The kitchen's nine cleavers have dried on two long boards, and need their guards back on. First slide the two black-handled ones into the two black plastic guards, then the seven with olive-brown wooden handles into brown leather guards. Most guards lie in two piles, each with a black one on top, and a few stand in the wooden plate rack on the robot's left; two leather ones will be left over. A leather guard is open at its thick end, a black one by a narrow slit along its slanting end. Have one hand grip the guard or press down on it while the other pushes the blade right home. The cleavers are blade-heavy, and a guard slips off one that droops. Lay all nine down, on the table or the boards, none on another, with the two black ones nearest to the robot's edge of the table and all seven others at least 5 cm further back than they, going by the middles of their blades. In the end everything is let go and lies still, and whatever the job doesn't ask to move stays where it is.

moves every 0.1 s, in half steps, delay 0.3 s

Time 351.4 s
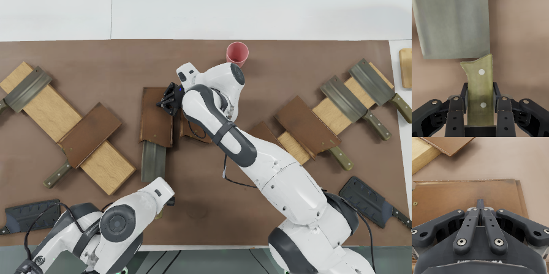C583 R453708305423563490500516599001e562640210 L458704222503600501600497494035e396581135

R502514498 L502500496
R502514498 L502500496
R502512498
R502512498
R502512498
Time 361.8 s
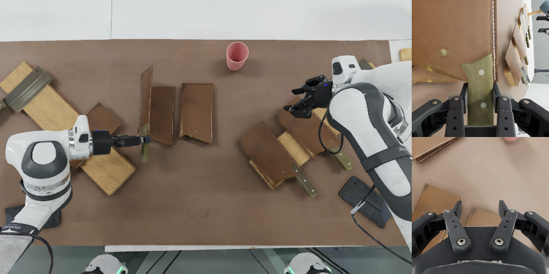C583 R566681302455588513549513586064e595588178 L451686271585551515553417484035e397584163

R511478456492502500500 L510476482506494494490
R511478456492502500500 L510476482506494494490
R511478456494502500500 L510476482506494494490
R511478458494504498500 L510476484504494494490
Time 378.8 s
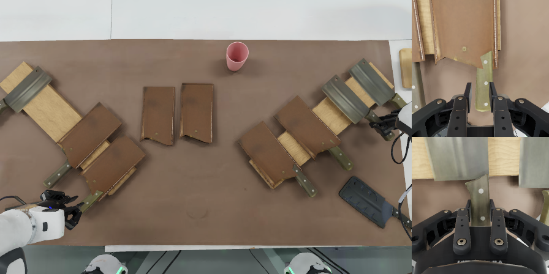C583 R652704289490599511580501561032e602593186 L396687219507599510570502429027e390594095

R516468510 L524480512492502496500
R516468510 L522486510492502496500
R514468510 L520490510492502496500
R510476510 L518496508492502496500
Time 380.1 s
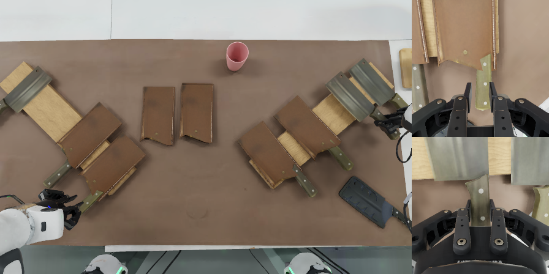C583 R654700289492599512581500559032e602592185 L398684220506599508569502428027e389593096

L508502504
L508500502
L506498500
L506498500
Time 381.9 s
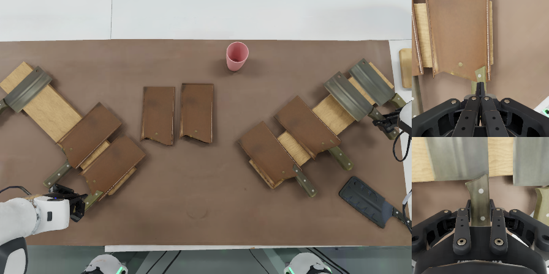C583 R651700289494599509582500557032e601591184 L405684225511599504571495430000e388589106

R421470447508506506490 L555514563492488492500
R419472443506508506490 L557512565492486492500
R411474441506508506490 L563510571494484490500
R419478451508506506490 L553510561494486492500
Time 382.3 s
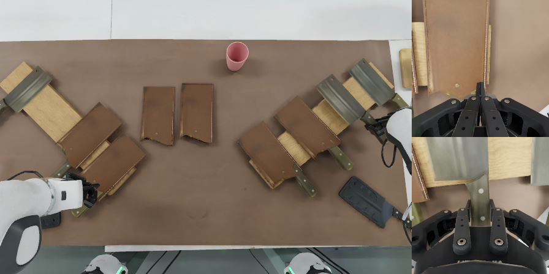C583 R642697284496600507585500553032e601587176 L413685233514599499575489435000e389584119

R415480451508506508490 L555512563494486492500
R411482449508506506490 L557512565494486490500
R403484445508508506490 L563512571494484488500
R413486455508506506490 L551510561494486490500
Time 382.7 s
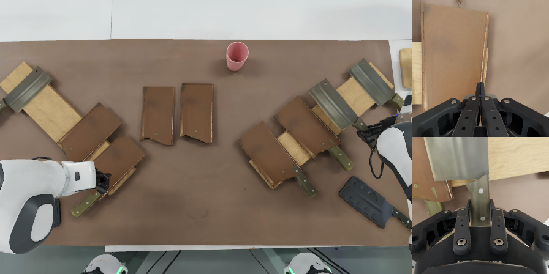C583 R631694276497600506588499548032e604583165 L422687242519598496579482441000e392581132

R411484453508504508490 L551512563494486492500
R409484451508506508490 L555512567494484490500
R403484447508506506490 L563512571492484490500
R415486453508504506490 L551510561494486490500
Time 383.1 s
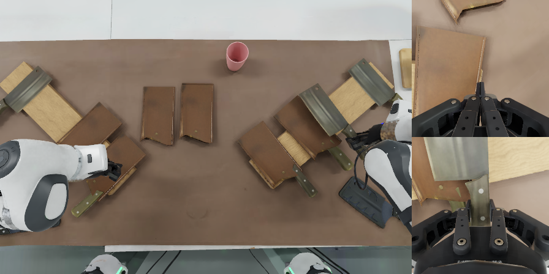C583 R620693270498600506590499544032e608582157 L431688250523597493582477447000e395581143

R413486451508504506490 L551512563494486490500
R413484449508506506490 L555510565492484490500
R407484445506508506490 L559508569490484490500
R421484453506506506490 L549506557492486490500
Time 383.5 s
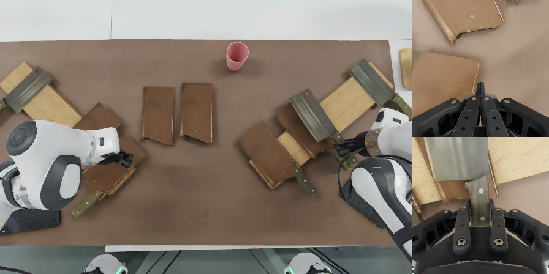C583 R610693265499600506591499540032e610581151 L438689257527596492583472452000e398582152

R419484449506504506490 L551508561492486490500
R417486447504506506490 L553510563492486490500
R409486441504506506490 L559510569490484488500
R423486447504504504490 L547508559492486490500
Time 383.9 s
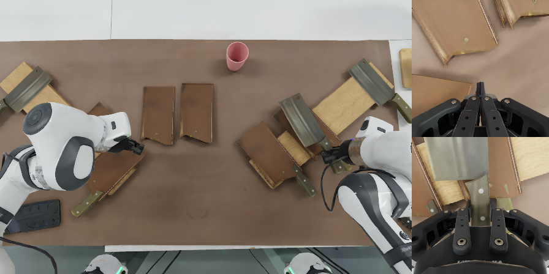C583 R598692259499600506594499535032e611581146 L448690266532594490585467460000e402585163

R423484445504504504490 L549510563492486490500
R421484443504506504490 L551508565492486490500
R415484439504508504490 L557506571490484488500
R427486447504506504490 L547506561492486490500
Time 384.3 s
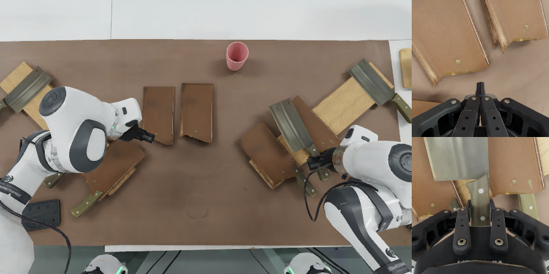C583 R588692254499600506595499532032e611581142 L455692273536593488586462466000e405588171

R425486445504506504490 L547508565492486490500
R423486443504506504490 L551508569492484490500
R415486439502508504490 L555508573490484488500
R427486447502506504490 L545506563492486490500
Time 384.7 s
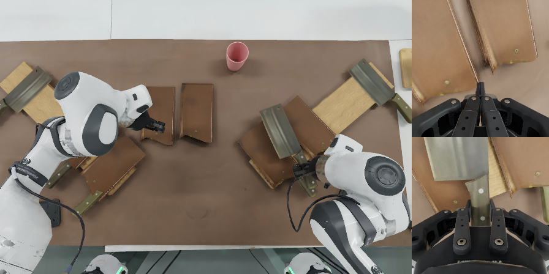C583 R576691247500600506596498526032e611581139 L465693281541590486586457474000e409593180

R425486445502506506490 L545508565492486490500
R421486443502506508490 L547506569492484488500
R413486437500508508490 L551506573492484488500
R425486443500506508490 L539504564494486490500
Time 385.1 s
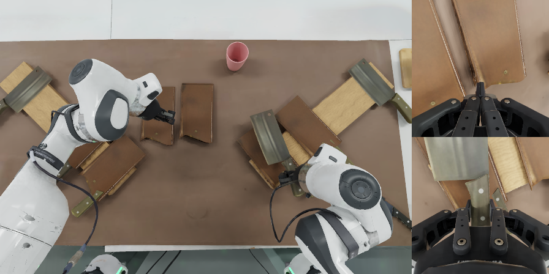C583 R566691241502600506597497522032e611581137 L473694289545588485586453481000e413599188

R423486441500508508490 L537506562494488490500
R421488441500508508490 L535506562494486490500
R413488437500510508490 L539504564494486490500
R427488445500506508490 L529504556496488490500
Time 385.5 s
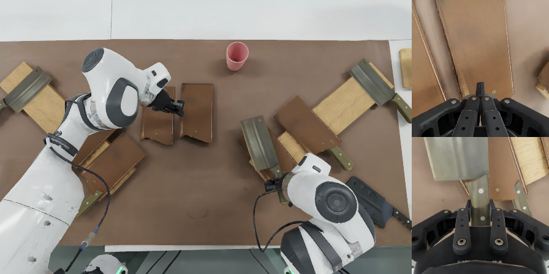C583 R555690235502600505598497518032e610581136 L480696296549586484585449488000e415606195

R425486445500508506490 L527506552496490490500
R423486445498508506490 L523508550496490490500
R413486441498510506490 L523510552496488492500
R425486451498506506490 L517508546496490492500
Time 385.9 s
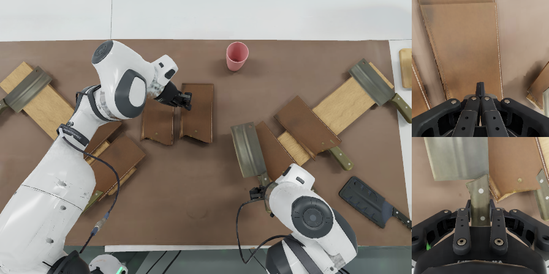C583 R545690229503600505599497513032e609581136 L486697301552584484584446493000e418612200

R421488453498508506490 L510512540496492492500
R419490453498508506490 L506514536498492492500
R409492451496510504490 L502518534498492494500
R422496459496508504490 L500514530498492494500
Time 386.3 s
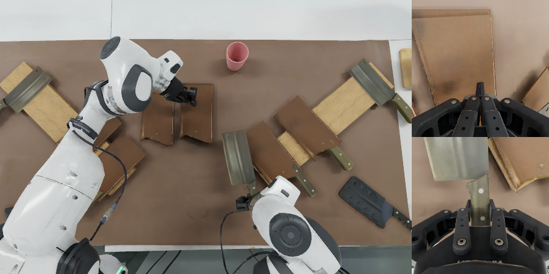C583 R536689222502600505599497510032e607580135 L490699305554583484583445496000e419617203

R418498459496508504490 L496514528500494494500
R413502457494508504490 L494514524500494494500
R405502451494510502490 L492516524500494494500
R420502459494508502490 L492512522502494494500
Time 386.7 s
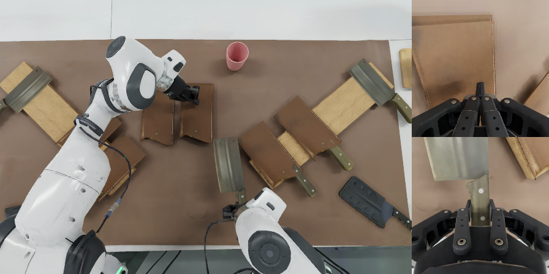C583 R524688215502600505600498504032e605580136 L492703307554582483583444498000e420621205

R416508459494508502490 L492516522502494494500
R413514457494508504490 L490520524504494494500
R415516457494508504490 L490522524504494494500
R409526455494508504490 L490526524504494494500
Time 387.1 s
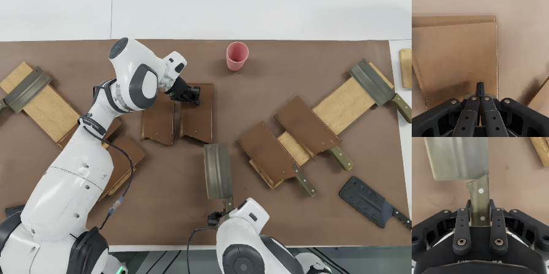C583 R515688210503600505600497500032e601580138 L492705306555582482583444499000e420622206

R409534457494508504490 L490526524504496494500
R426530467494506504490 L488522524506496494500
R434536483494506504490 L488520524506496494500
R442538497496504506490 L488520524506496494500
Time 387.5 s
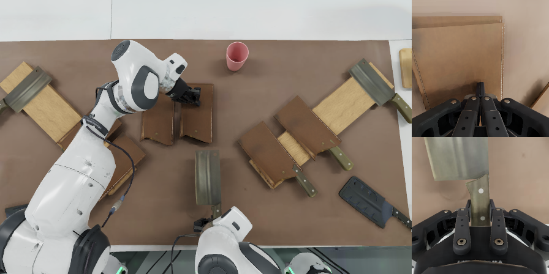C583 R505691204504600504600496495032e596580142 L492708307555582482583444500000e421623207

R452532501496504506490 L488520522506496494500
R462528510 L488520522506496496500
R470524514 L486520520504498496500
R476518520 L486520518
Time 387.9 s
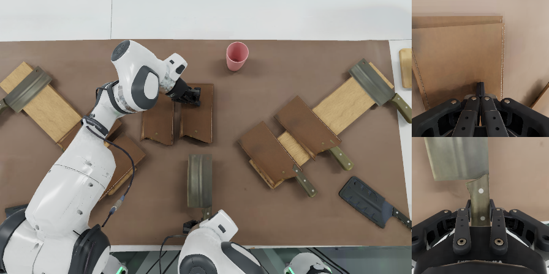C583 R499696203504600502600496493032e590581146 L492708307556581483583444500000e420623207

R482516522 L486520518
R486512520 L486518518
R486512520 L486518518
R486512522 L486518518
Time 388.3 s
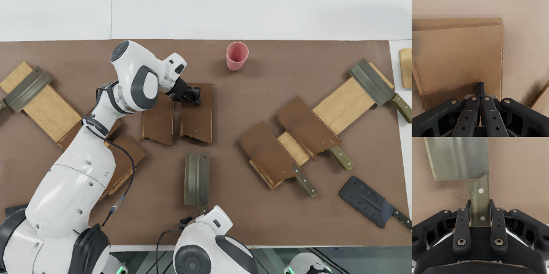C583 R497699204504600501600496492032e587581149 L493708307556581483582443500000e420623207

R488514524 L486518518
R488514524 L486518518
R490510520502496504490 L486518518
R488508514502494504490 L486518518
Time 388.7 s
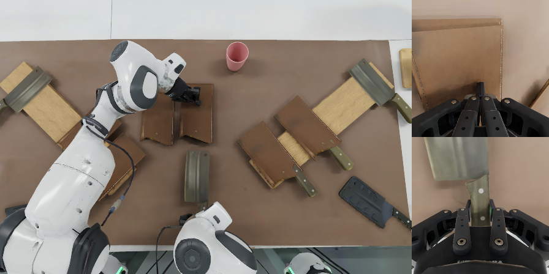C583 R496700207503600500599497490032e586582151 L493708307557580483581442500000e420624207

R490504512502494504490 L486518518
R490504510502494504490 L486518518
R490504510502494504490 L486518518
R490504510502494504490 L486518518
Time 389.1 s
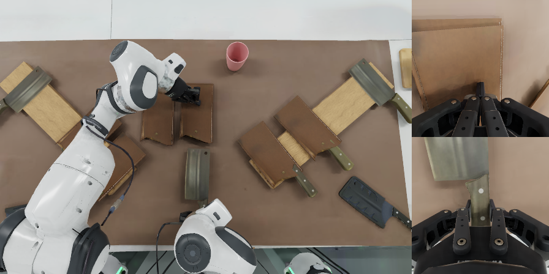C583 R496701208503600500599497490032e585582152 L493708307557580483581442500000e420624207

R490504510502494502490 L486518518
R490504508502494502490 L486518518
R492504506502494502490 L486518518
R492502506 L486518518
R492502504 L486518518
R494502504 L486518518
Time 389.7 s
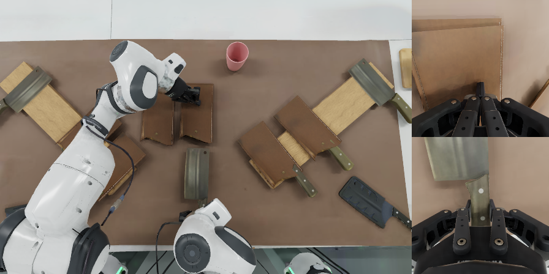C583 R496701208503600501599497490032e585582152 L493708307557580483581442500000e420624207

R494502504 L486518518
R494502504 L486518518
R494502504 L486518518
R494502504 L486518518
R494502504 L486518518
R496502502 L486518518
L486518518
L486518518
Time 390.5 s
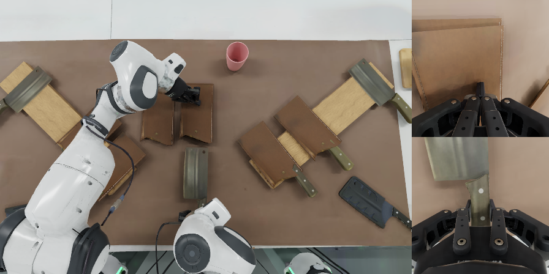C583 R495701209502600502600498492032e585582152 L493708307557580483581442500000e420624207

L486518518
L486518518
R500502504 L494516510
R502504510 L500514500
R502504514 L500514500
R504506518502502500490 L500514500
R502506524 L498514500
R502506528 L498514498
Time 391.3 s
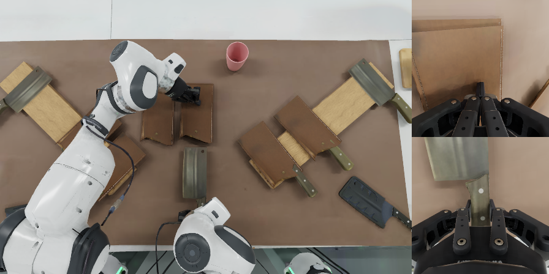C583 R495701210502600502600498493032e584582153 L493708308557580483581442500000e420624207

R500504530 L498514498
R500504532 L498514498
R500504534 L498514498
R498506534 L498514498
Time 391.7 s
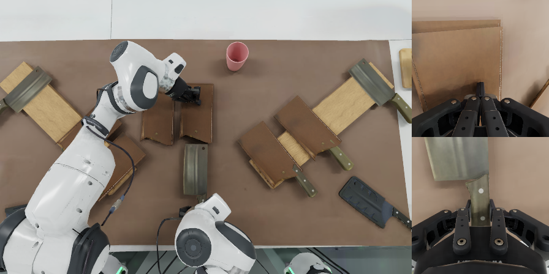C583 R496702213502600503600498492032e584583154 L493708308557580483581442500000e420624207

R498506534 L498514498
R498506534 L498514498
R498506532 L498514498
R498506530 L498514498
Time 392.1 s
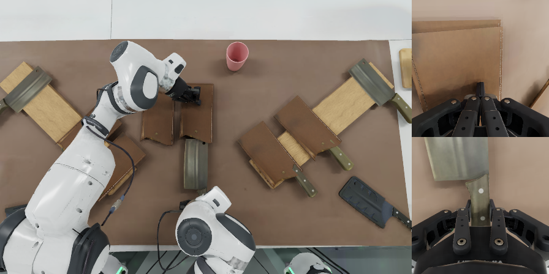C583 R496703218502600503600498492032e582583156 L493708308557580483581442500000e420624207

R500504526 L498514498
R500504520 L498514498
R500502518 L498514498
R500502518 L498514498
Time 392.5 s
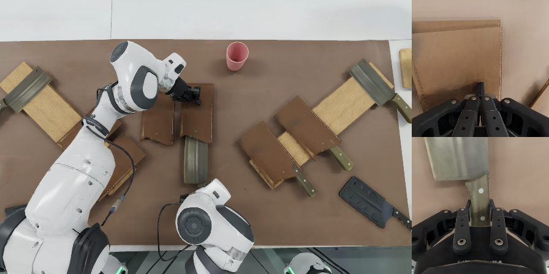C583 R496704223502600503600498492032e581584159 L493708308557580483581442500000e420624207

R500502520 L498514498
R500502518 L498514498
R500502512 L498514498
R500502506 L498514498
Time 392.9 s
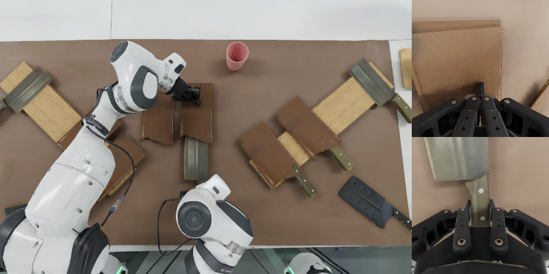C583 R495704225502600503600498492032e580585160 L493708308557580483581442500000e420624207

L498514498
L498514498
L498514498
L498514498
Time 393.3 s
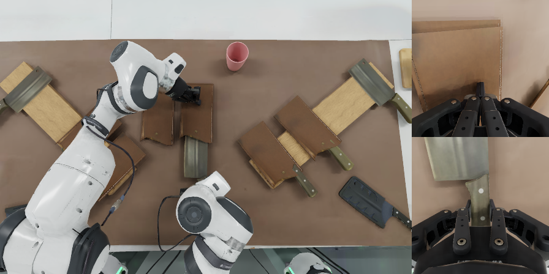C583 R495704227502600503600498492032e579585161 L493708308557580483581442500000e420624207

L496514498
L496514498
L496514498
L496514498
L496514498
L496514498
L496514498
R500500516 L496514498
R500504534 L496514498
R501506558 L496514498
R499512576 L496514498
R499514586 L496514498
R497514590 L496514498
R495514588 L496514498
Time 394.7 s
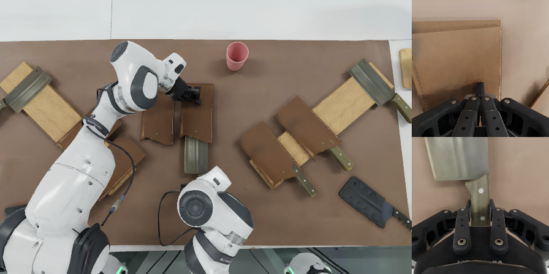C583 R496705235501600503600499492032e578587165 L493708308557580483581442500000e420624207

R493514586 L496514498
R493512584 L496514498
R493512580 L496514498
R495510556 L496514498
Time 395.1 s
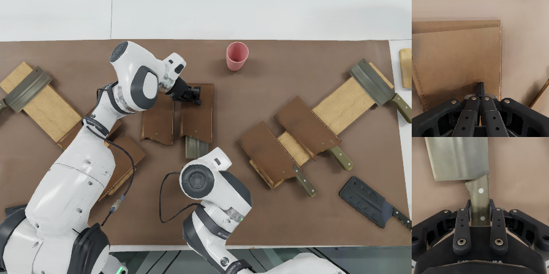C583 R496706247501600503600499492032e574590171 L493708308557580483581442500000e420624207

R495508546 L496514498
R494506540 L496514498
R496504528 L496514498
R498504528 L496514498
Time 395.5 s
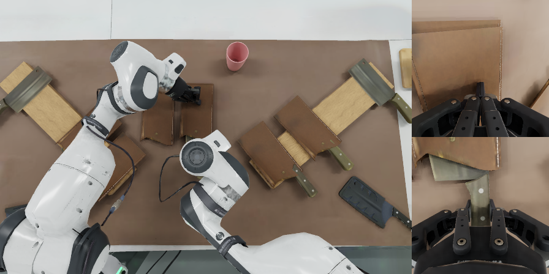C583 R496708257502600503600499492032e571594176 L493708308557580483581442500000e420624207

R498504526 L496514498
R498504520 L496514498
R498504522 L496514496
R500506526 L496514496
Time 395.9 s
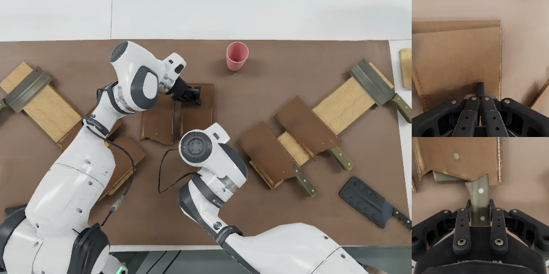C583 R496708261502600503600498492032e570596179 L493708308557580484581442500000e420624207

R500506528 L496514496
R500504526 L496514496
R498504522 L496514496
R498504520 L496514496
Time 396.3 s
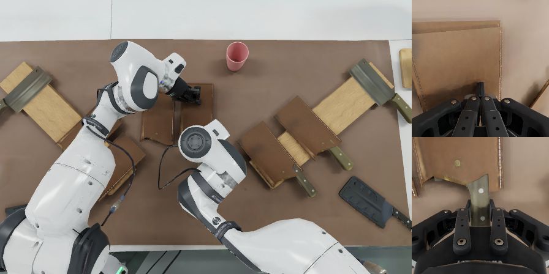C583 R496709265502600503600498492032e569597181 L493708308557580484581442500000e420624207

R498502514 L496514496
R498502512 L496514496
R498504512 L496514494
R498504512 L496514494
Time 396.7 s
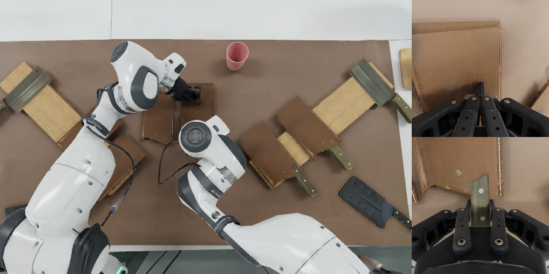C583 R496709266503600503600498492032e568598182 L493708308558580484581442500000e420624207

R498504512 L496514494
R498504510 L496514494
R498504510 L496514492
R498504508 L496514492
